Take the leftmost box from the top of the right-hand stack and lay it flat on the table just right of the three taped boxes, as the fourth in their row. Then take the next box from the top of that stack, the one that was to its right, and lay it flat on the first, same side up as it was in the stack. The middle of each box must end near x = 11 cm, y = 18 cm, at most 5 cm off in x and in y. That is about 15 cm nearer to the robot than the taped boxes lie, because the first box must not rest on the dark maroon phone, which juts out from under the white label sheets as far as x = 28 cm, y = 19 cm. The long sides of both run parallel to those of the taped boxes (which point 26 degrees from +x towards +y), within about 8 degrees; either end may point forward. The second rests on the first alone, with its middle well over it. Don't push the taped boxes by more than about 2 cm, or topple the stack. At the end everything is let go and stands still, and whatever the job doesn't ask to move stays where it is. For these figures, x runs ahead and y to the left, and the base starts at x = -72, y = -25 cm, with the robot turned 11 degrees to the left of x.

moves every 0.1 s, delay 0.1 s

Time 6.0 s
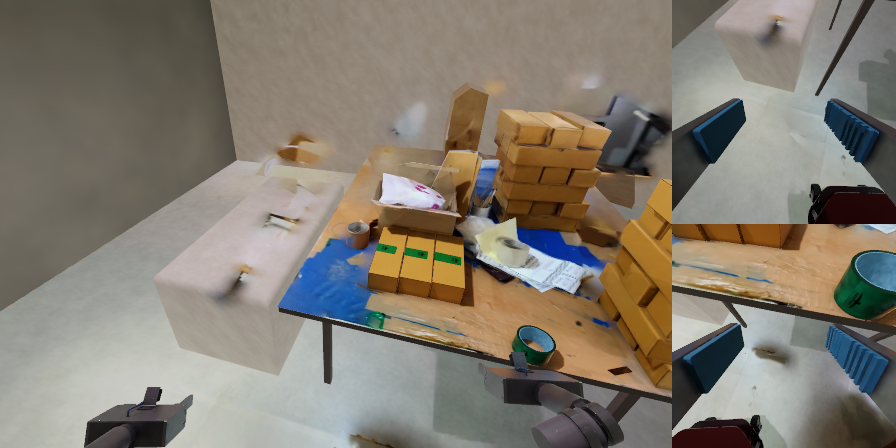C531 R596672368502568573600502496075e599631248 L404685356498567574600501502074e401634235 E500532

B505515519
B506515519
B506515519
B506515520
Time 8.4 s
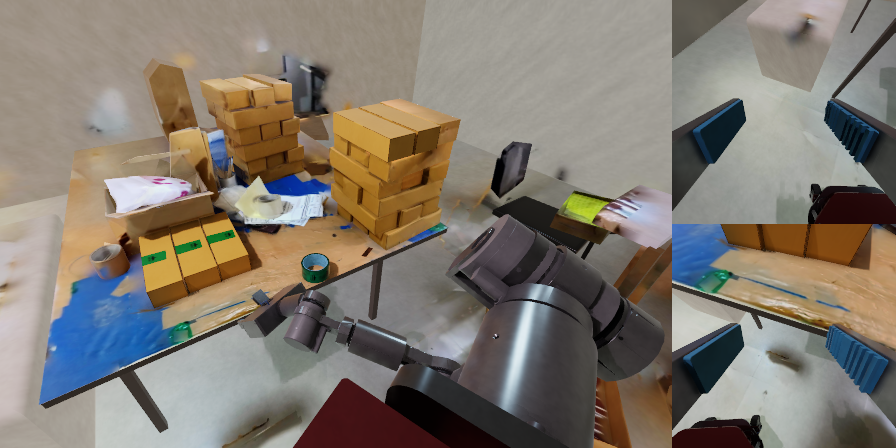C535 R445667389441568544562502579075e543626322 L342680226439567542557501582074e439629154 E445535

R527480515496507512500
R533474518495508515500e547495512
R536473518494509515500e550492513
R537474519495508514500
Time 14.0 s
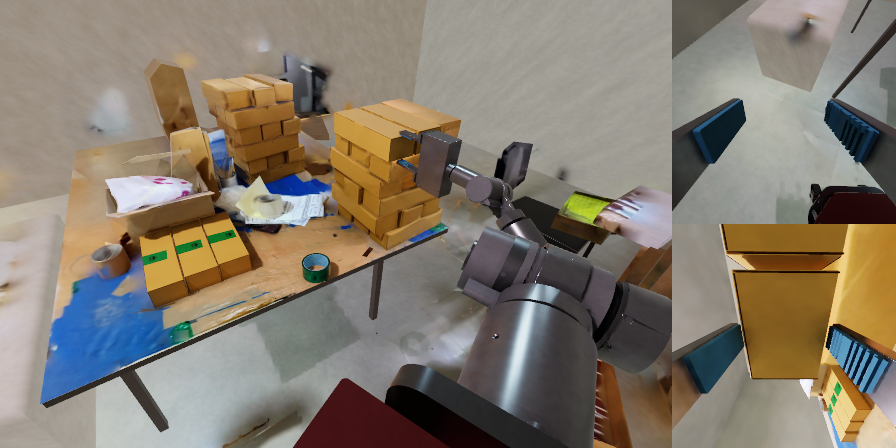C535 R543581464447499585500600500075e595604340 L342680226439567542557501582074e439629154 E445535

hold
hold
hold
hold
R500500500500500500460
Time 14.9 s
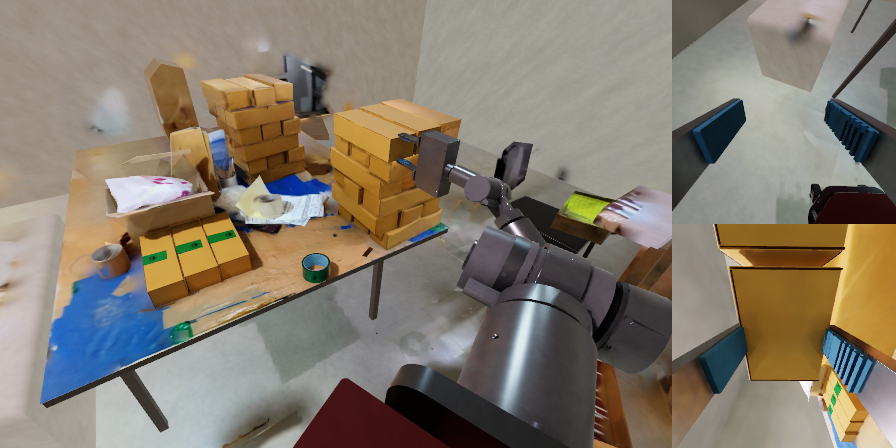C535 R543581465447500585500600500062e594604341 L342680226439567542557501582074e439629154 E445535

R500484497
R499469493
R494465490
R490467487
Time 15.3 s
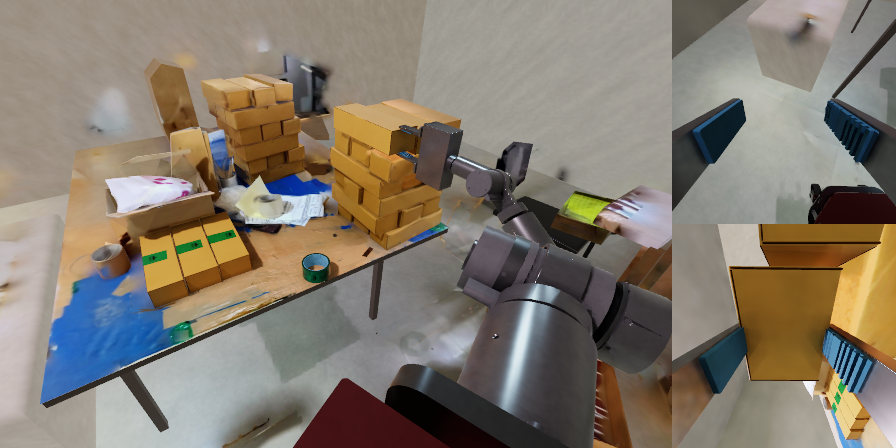C535 R542573463447500585499600499062e595602342 L342680226439567542557501582074e439629154 E445535

R494481493
R499495499
hold
hold
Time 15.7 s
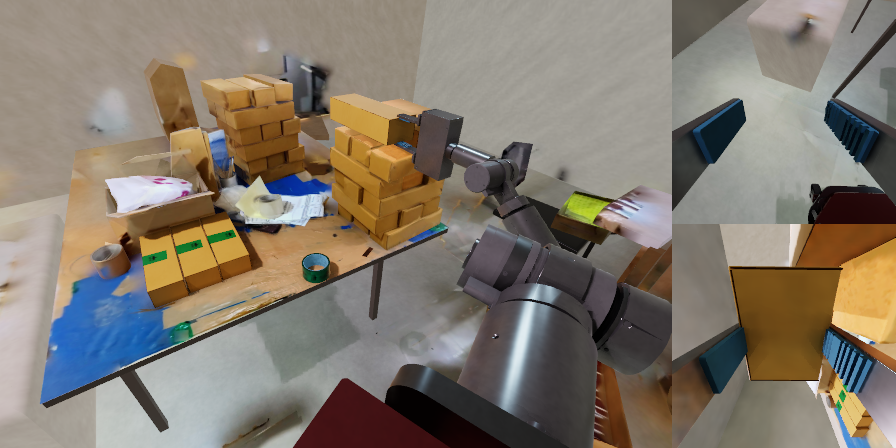C535 R540567460447500585499600499062e594602344 L342680226439567542557501582074e439629154 E445535

hold
R498501500e496504500
R490507498e483513501
R479511496500501499490e465524504
R469511495e448529507
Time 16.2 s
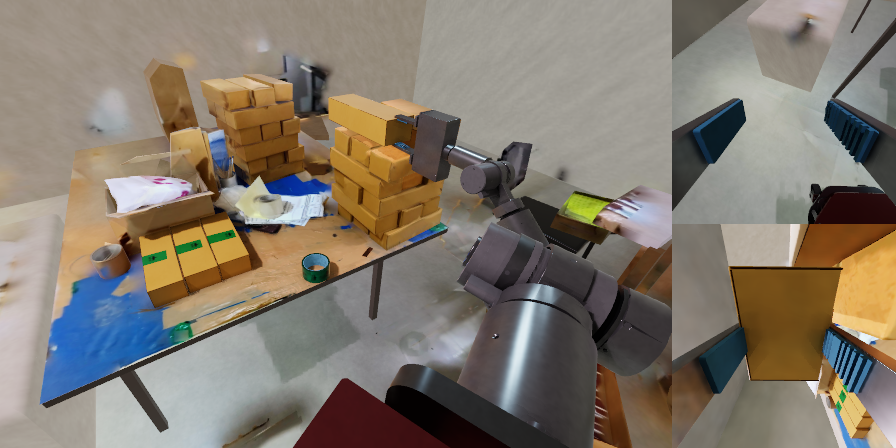C535 R537568460448500585500600500062e589605344 L342680226439567542557501582074e439629154 E445535

R461505494500501499490e435526509
R456496493e427519511
R455488492500501501490e426510510
R459482491501501502490e432502508
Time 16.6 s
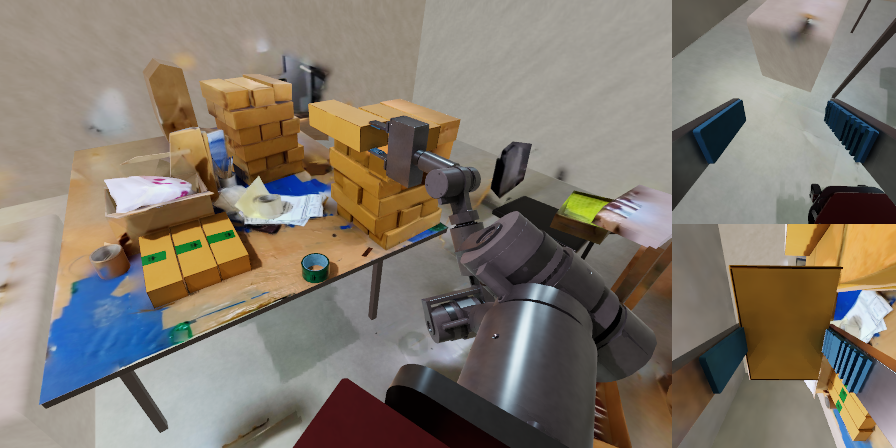C535 R519569457449502586502600499062e562615348 L342680226439567541557501582074e439629154 E445535

R470482491501501502490e446497504
R482486494e467496503
R493495498e488498501
hold
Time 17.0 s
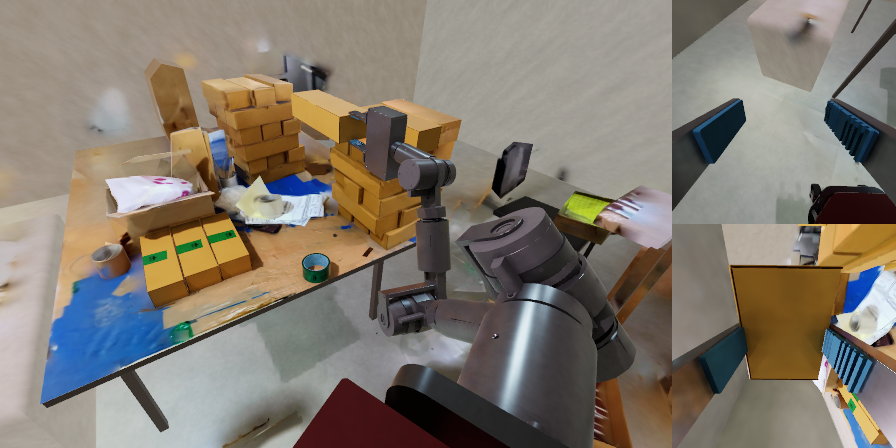C535 R508563454449500586499600500062e542614350 L342680226439567541557501582074e439629154 E445535

hold
hold
hold
R498502500e498501498
R493506501e497503495
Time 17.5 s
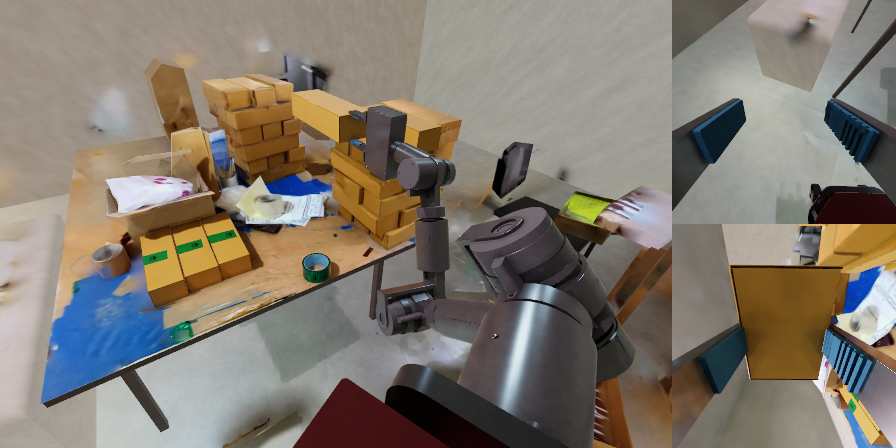C535 R508563454450500586500600500062e542614350 L342680226439567541557501582074e439629154 E445535

R487513503500499500490e497506492
R480521503500498500490e496508487
R475527503501498501490e495511483
R471534502501498501490e494512479
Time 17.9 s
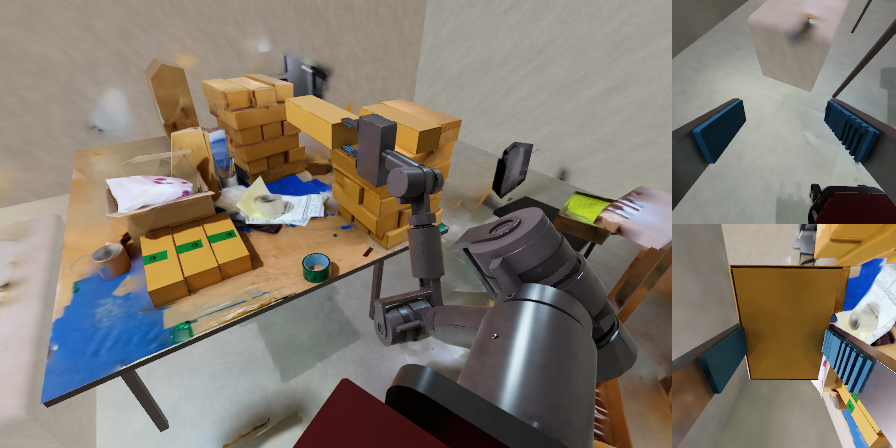C535 R502569456449499586499600501062e540617346 L342680226439567541557501582074e439629154 E445535

R468541499500497500490e493512476
R466546496e494513474
R466552491500499501490e494513469
R467556486e495513466
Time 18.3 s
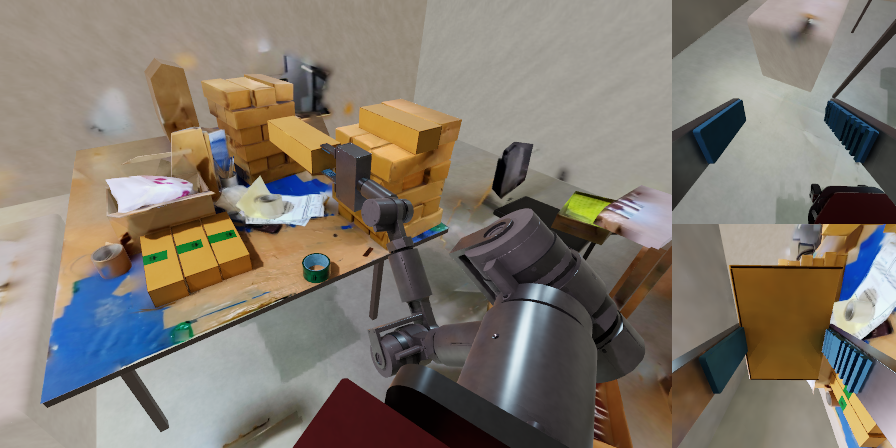C535 R488588455446498584499600502062e538622336 L342680226439567541557501582074e439629154 E445535

R468560480500499501490e496511465
R471561475e496510464
R475561470e497508464
R479559466499501500490e498506464
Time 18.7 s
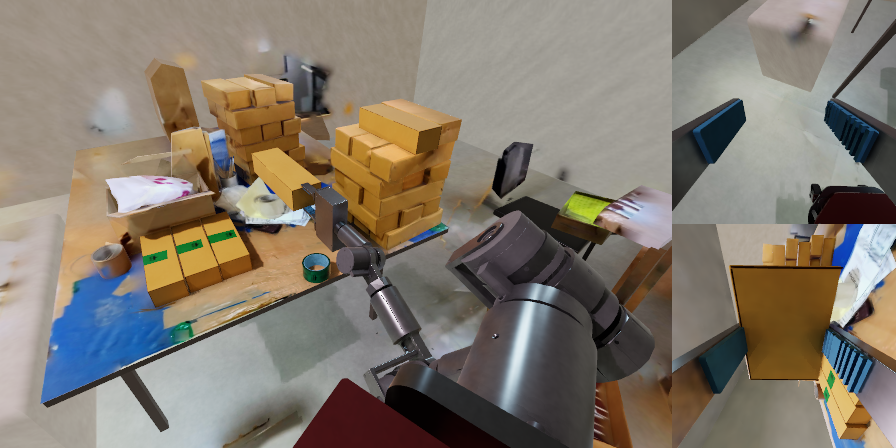C535 R475613446445497584498600503062e536627320 L342680226439567541557501582074e439629154 E445535

R482557462e498504465
R485552460499502500490e499502466
R490546461498503500490e497500468
R492538462e497499471
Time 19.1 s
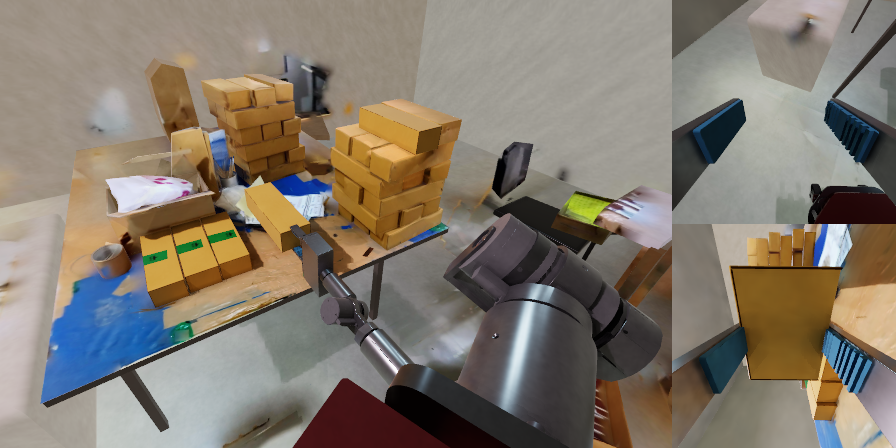C535 R468637429448498585499600502062e536628306 L342680226439567541557501582074e439629154 E445535

R494533465499501499490e499499476
R496525471500502499490e500499481
R498518479e500499487
R499510487e501499492
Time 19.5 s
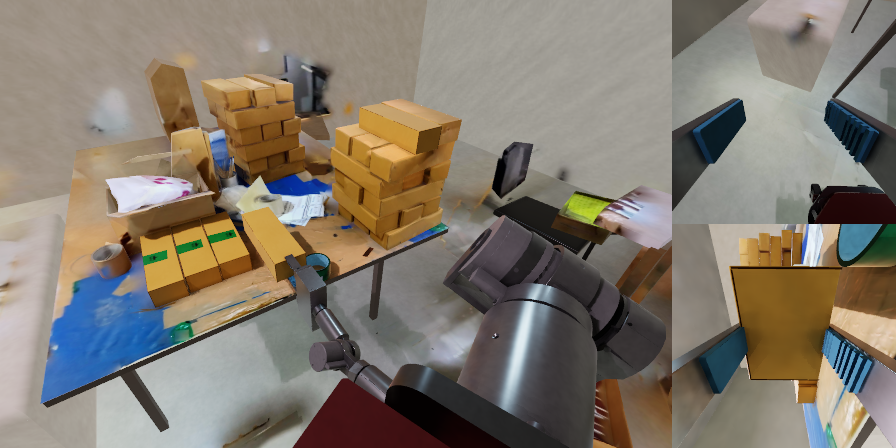C535 R466649416449499586499600500062e535628297 L342680226439567541557501582074e439629154 E445535

R499503495e501500497
hold
hold
hold
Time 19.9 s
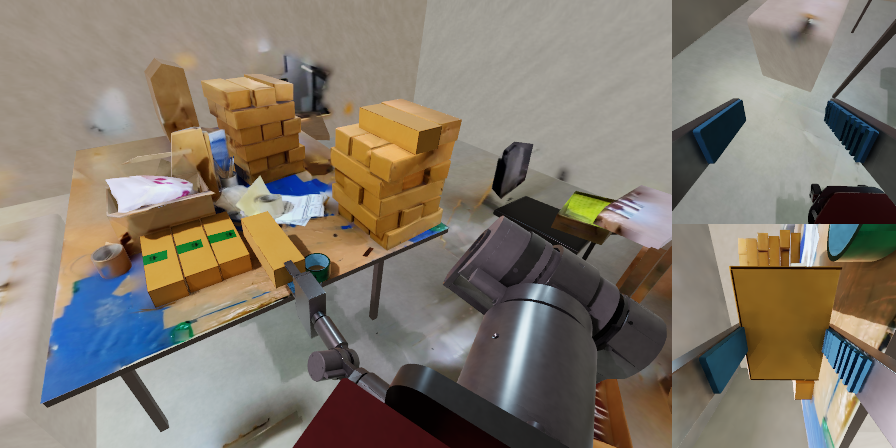C535 R465651413450499586499600500062e535627295 L342680226439567541557501582074e439629154 E445535

hold
R500506500500501499490
R501512501
R501512501
R501512501
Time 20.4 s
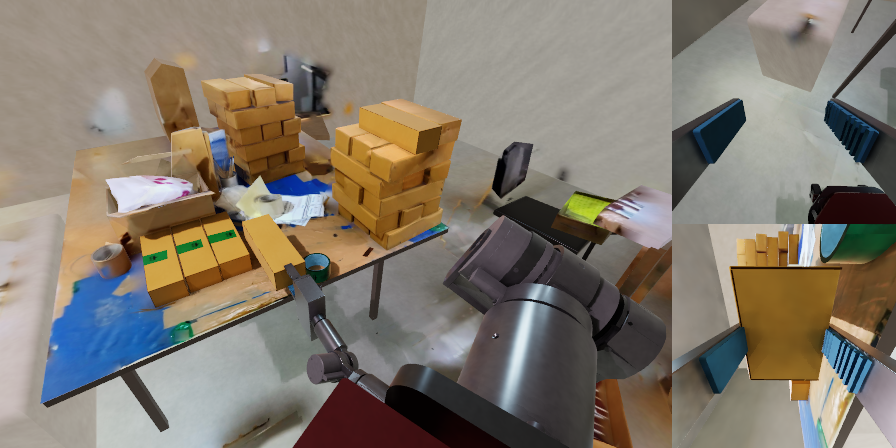C535 R465654413450500587500600500062e535627296 L342680226439567541557501582074e439629154 E445535

R500513500500501501490
R501511500
R500511501
R500511501
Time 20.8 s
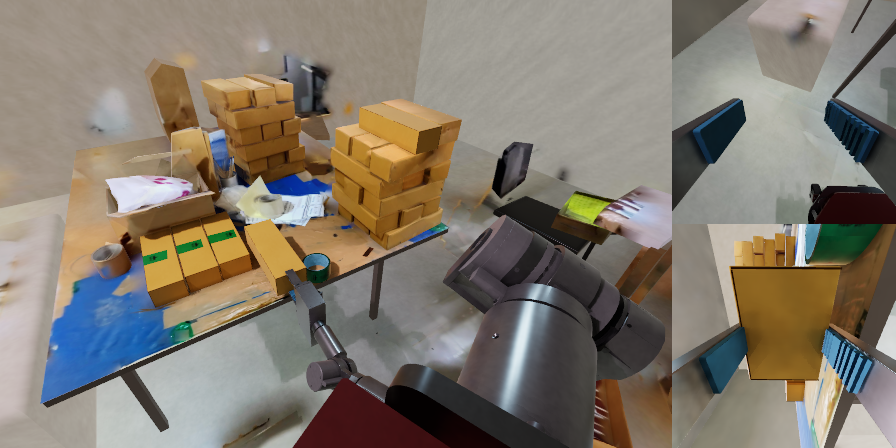C535 R466660413451499587499600500062e535628299 L342680226439567541557501582074e439629154 E445535

R501509500
R500507500
R500507501e505501509
R500507501e505501509
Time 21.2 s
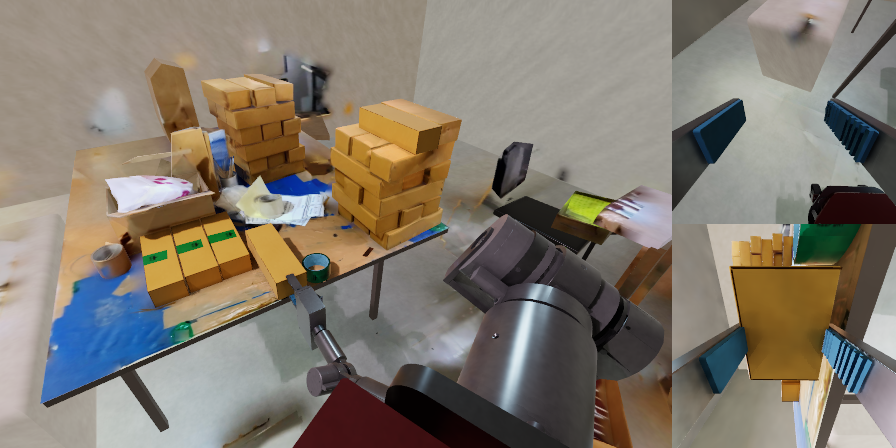C535 R465664413451499587499600500062e535628302 L342680226439567541557501582074e439629154 E445535

R501507500
R500506500
R500505500
R500504500
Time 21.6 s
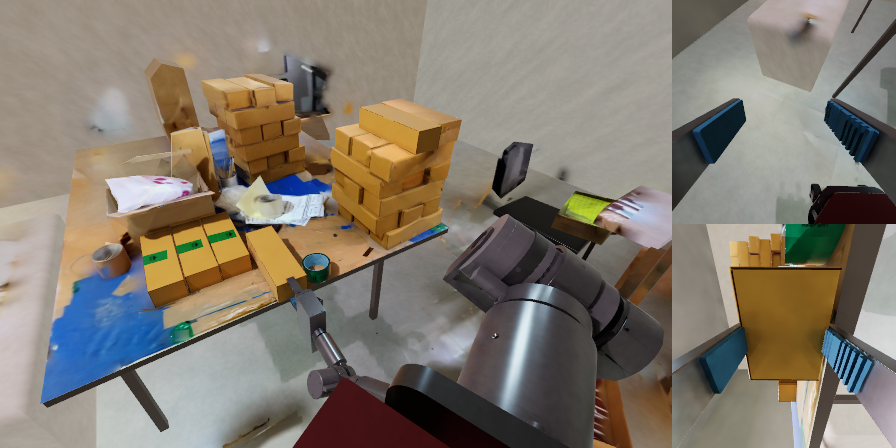C535 R466667413451499587499600500062e536628305 L342680226439567541557501582074e439629154 E445535

R500503500
R500503501
R500504501
R500503500
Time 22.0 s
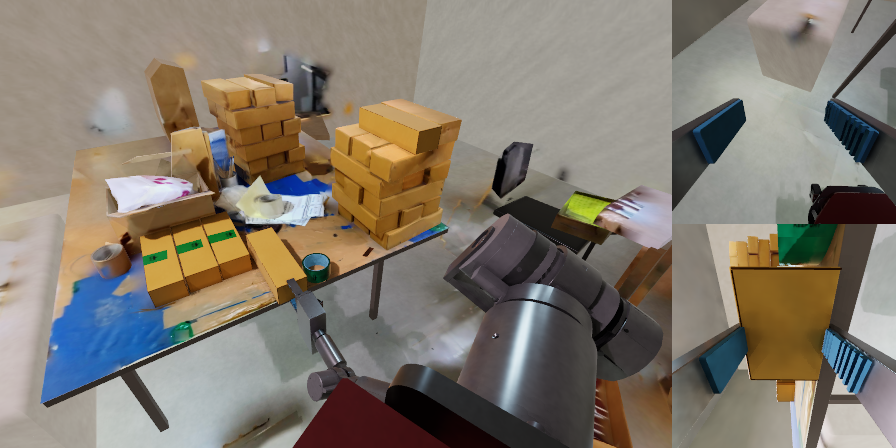C535 R466669413451499587499600500062e535628307 L342680226439567541557501582074e439629154 E445535

R500503500
R500503500
R500503500
R500503500
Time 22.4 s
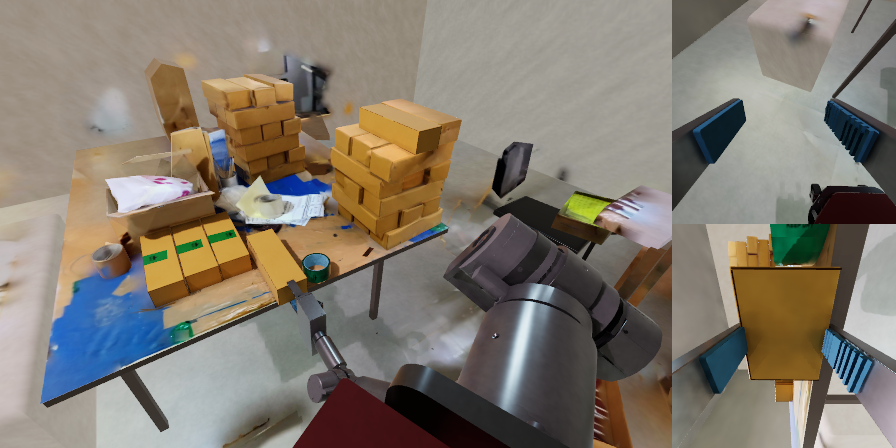C535 R466670413451499587499600500062e535628308 L342680226439567541557501582074e439629154 E445535

R500503500
R500503500
R499504500
R499504500
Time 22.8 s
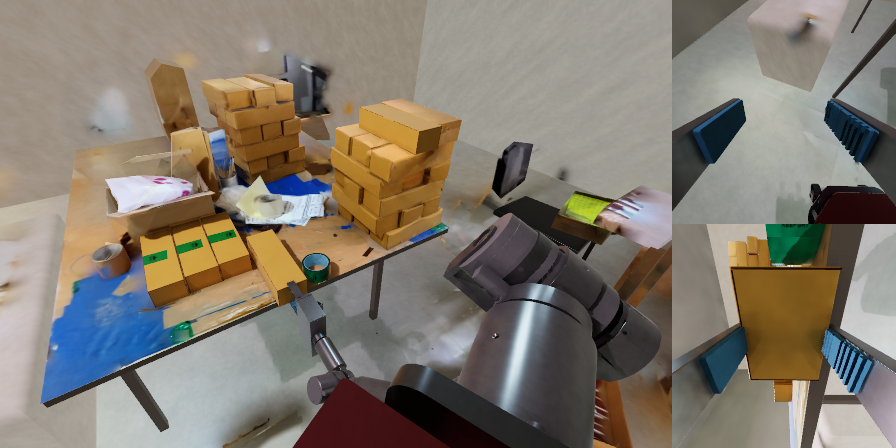C535 R466671413451499587499600501062e534628309 L342680226439567541557501582074e439629154 E445535

R500503501
Re504500503
hold
hold
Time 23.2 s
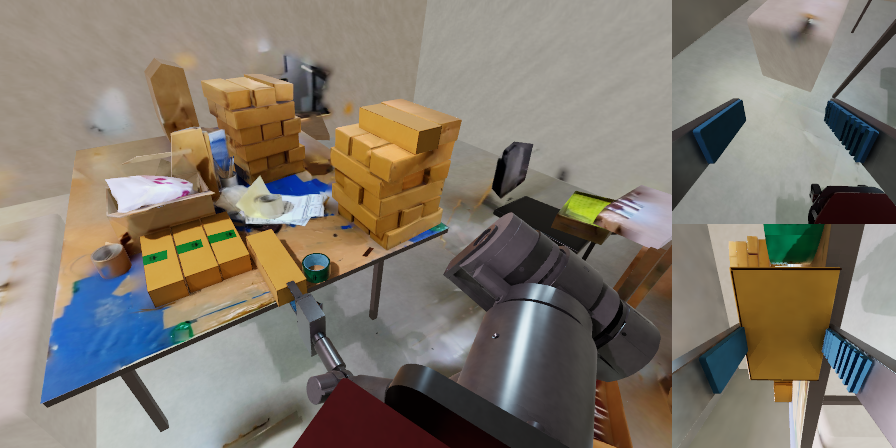C535 R465671414451498587499600501062e534628311 L342680226439567541557501582074e439629154 E445535

hold
hold
R500501499499500500514
R500501499500500499513
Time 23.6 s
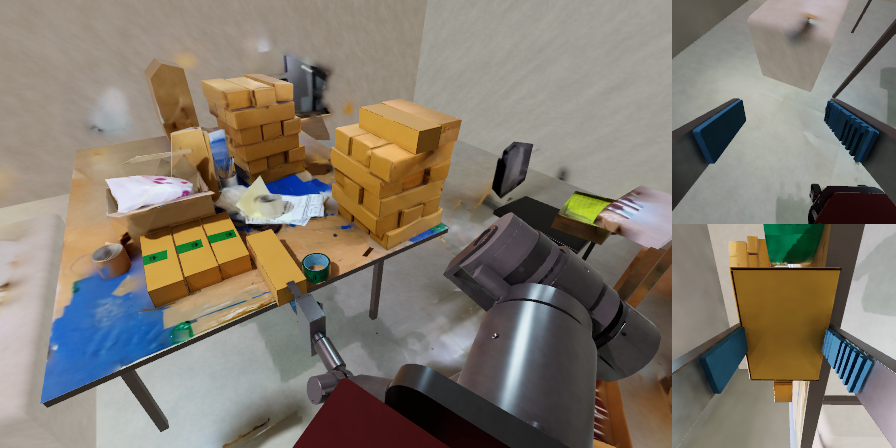C535 R465671414451498587499600501065e535628311 L342680226439567541557501582074e439629154 E445535

R503500495500500500507
R506500490
R505502491
R505496491
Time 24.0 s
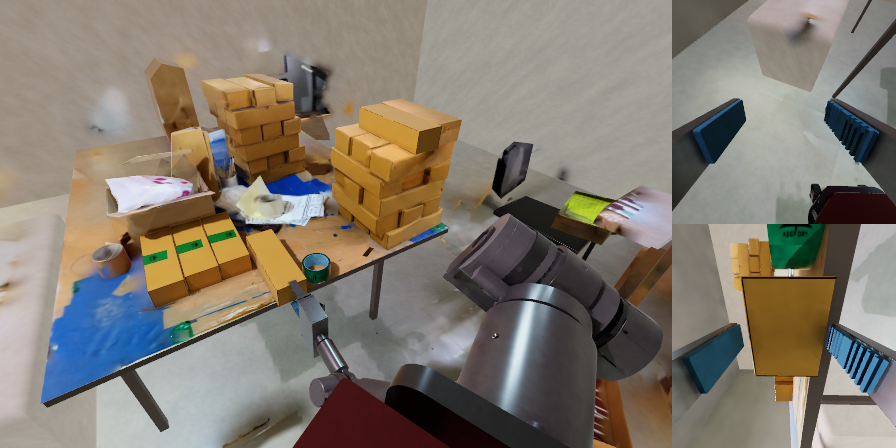C535 R467671412451498587499600501075e537628308 L342680226439567541557501582074e439629154 E445535

R506490490
R515487499
R522483509
R531475516
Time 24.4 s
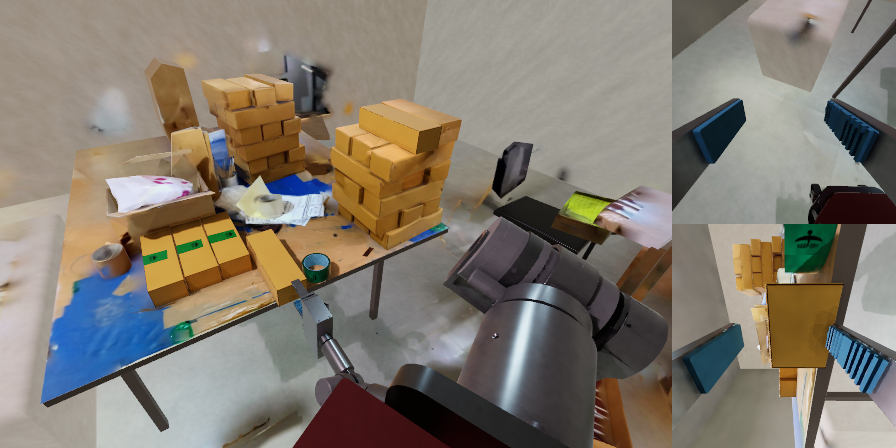C535 R471666410451498587498600501075e542629302 L342680226439567541557501582074e439629154 E445535

R537469519
R539469520500499499500e536499499
R540469520e536498503
R540469521
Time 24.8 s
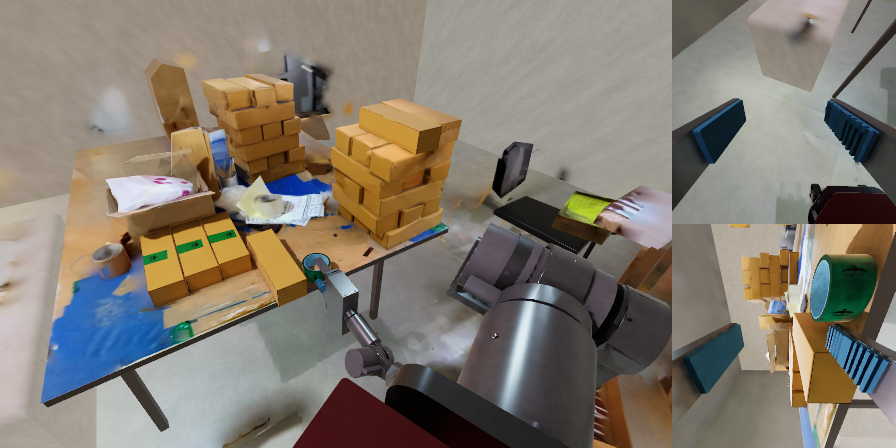C535 R487652419451498587498600501075e555629300 L342680226439567541557501582074e439629154 E445535

R539468521
R539467520500499499500
R539467520
R539468521
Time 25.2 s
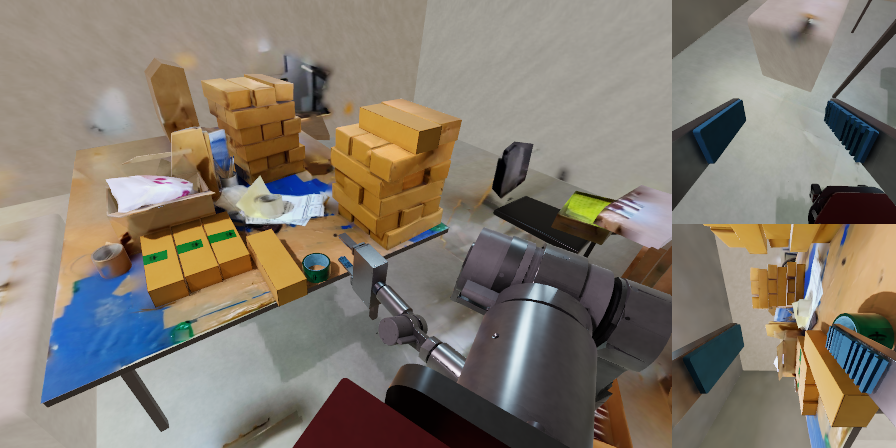C535 R504638428450499587499600501075e568627303 L342680226439567541557501582074e439629154 E445535

R538467521500499500500
R538467521
R538467521
R538466522500499499500
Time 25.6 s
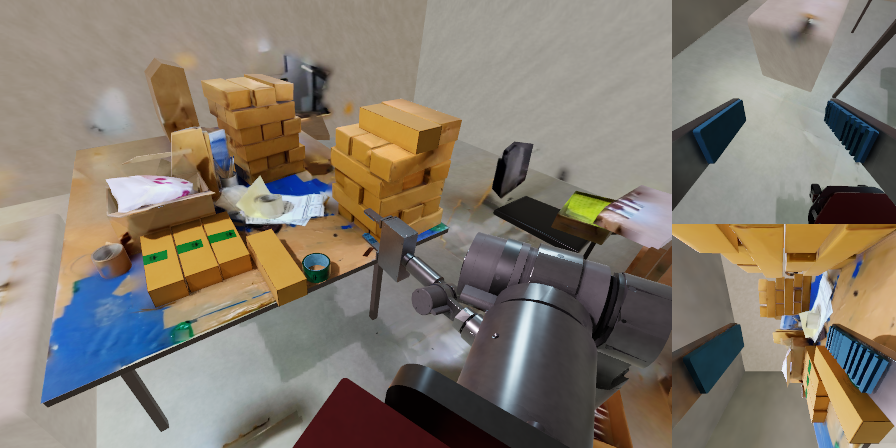C535 R522624438450499586498600501075e583621311 L342680226439567541557501582074e439629154 E445535

R537466523e545466527
R537466524
R536466523500498499500
R535466524e541442529
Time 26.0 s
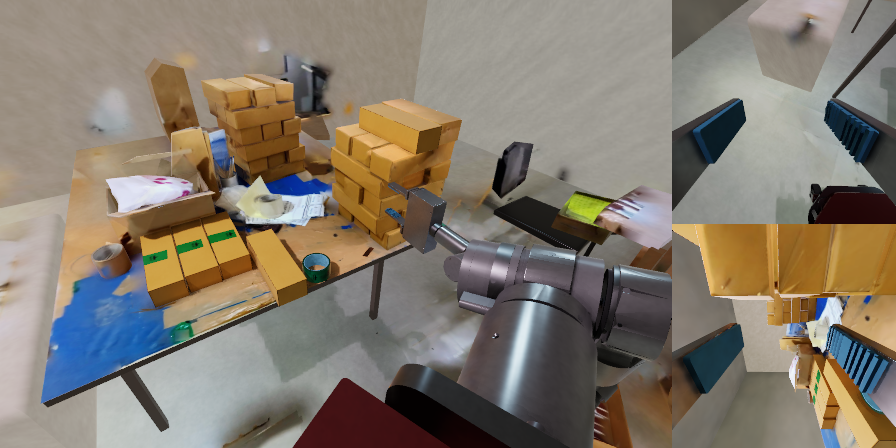C535 R538609448449499586498600500075e601606322 L342680226439567541557501582074e439629154 E445535

R535466525e530442527
R534467524
R535469524
R534466525
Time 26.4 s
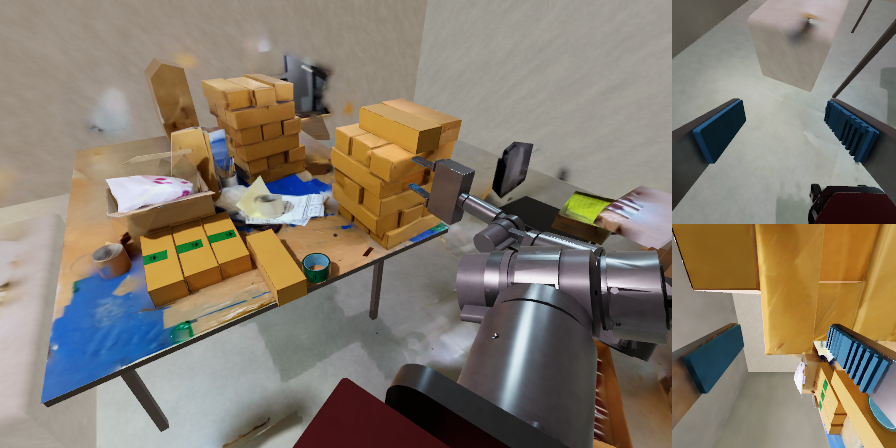C535 R555595459448499585498600500075e614581334 L342680226439567541557501582074e439629154 E445535

R533467524
R525474519
R518483513
R508492506
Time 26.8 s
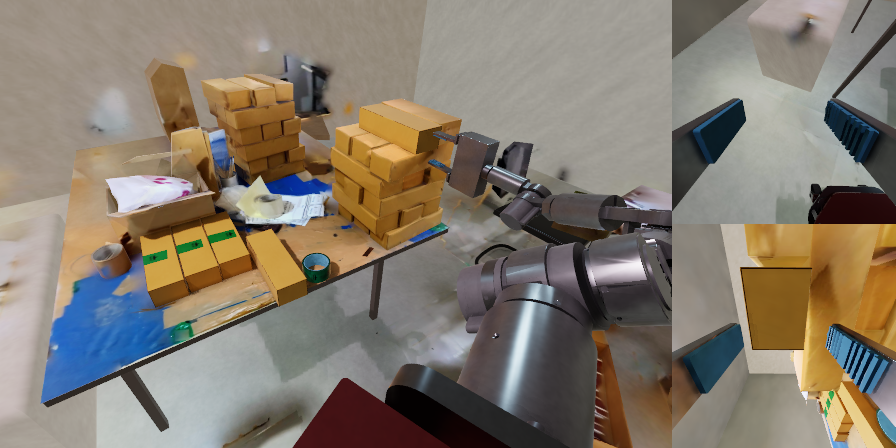C535 R568582469448499585499600501075e616562342 L342680226439567541557501582074e439629154 E445535

hold
R499502500
hold
hold
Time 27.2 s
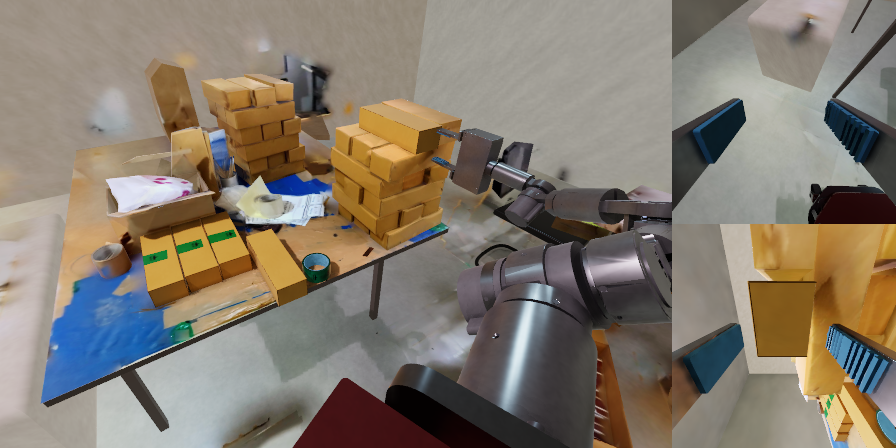C535 R570581470448499585499600500075e615559344 L342680226439567541557501582074e439629154 E445535

hold
R496501504500499501500e496501506
R490499513e490502514
R490496515e490502514
R495496508e495501506
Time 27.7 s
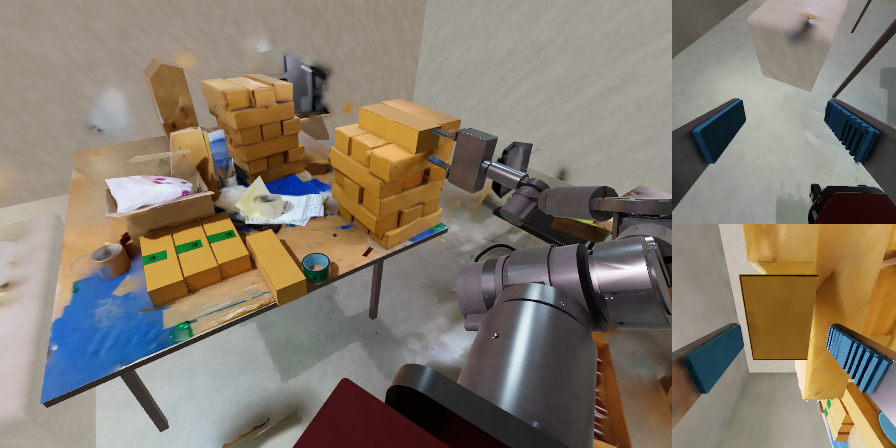C535 R567581473446499584499600500075e613560346 L342680226439567541557501582074e439629154 E445535

R499499502
hold
hold
hold
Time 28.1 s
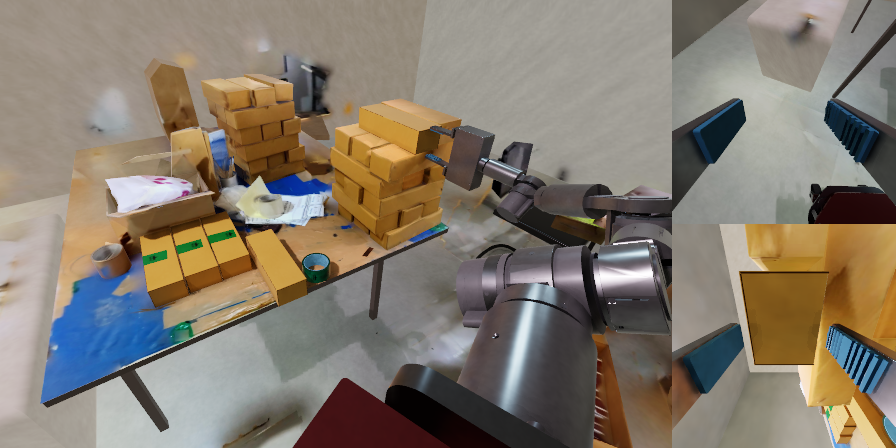C535 R566581474446499584498600500075e612560348 L342680226439567541557501582074e439629154 E445535

R499500501
R498499502
R498499502
R499500502
R499500503
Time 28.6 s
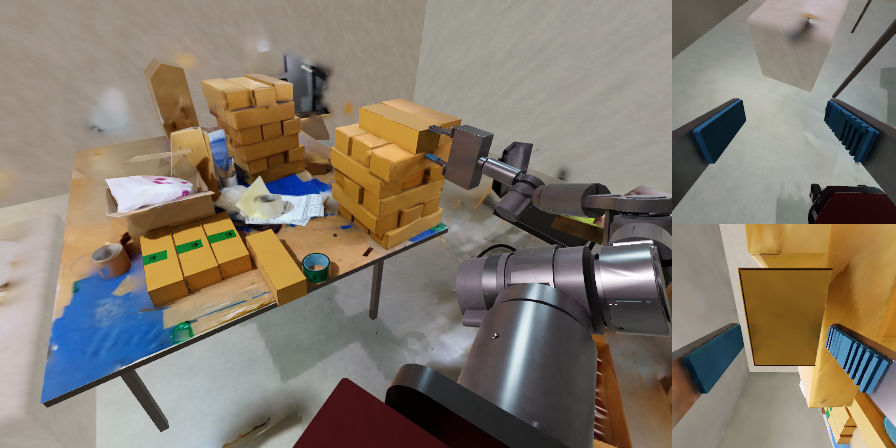C535 R565581474446499584499600500075e611560349 L342680226439567541557501582074e439629154 E445535

R498500503
R498500502
R498500503
R498499503
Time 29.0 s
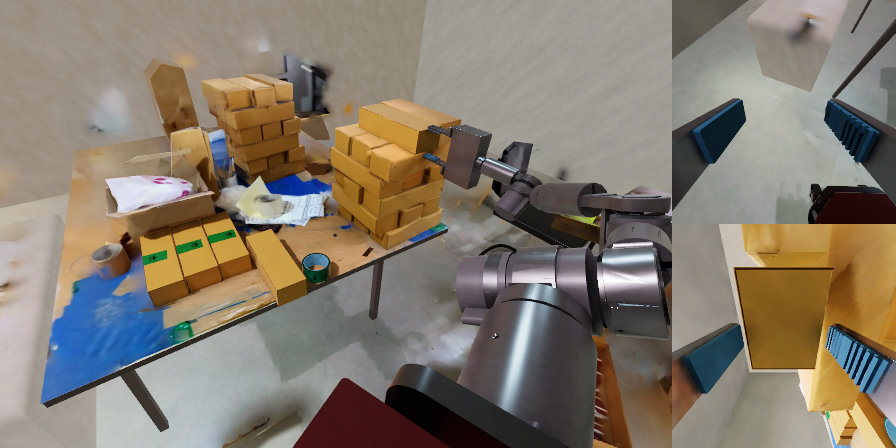C535 R565581476446499584499600500075e611560350 L342680226439567541557501582074e439629154 E445535

R498499502
R498500503
R499500503
R499499502
